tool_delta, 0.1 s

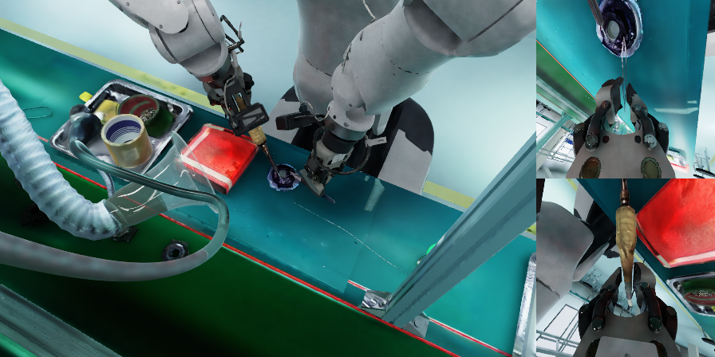R -56 634 594, 29 93 22, -89 35 -30, 19. L 94 693 433, -27 94 -21, 77 34 54, 5. Camera 736, 0 84 54, 100 0 0

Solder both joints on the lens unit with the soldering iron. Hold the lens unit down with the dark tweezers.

R498500501500500500481 L500500500500500500495
